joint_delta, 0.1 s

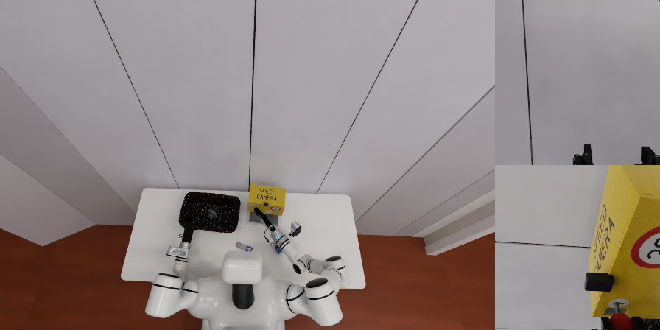R joints 30 104 4 55 -104 -58 72, 419 -50 150, 77 63 -8, -1 -12 -99, 27. L joints -10 -119 -11 -11 100 92 3, 389 265 152, 97 -14 19, -12 -98 -14, 62. Camera -96 -8 1435, 52 1 -85, 4 -100 1

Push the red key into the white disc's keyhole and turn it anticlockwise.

R496427546666586617313473
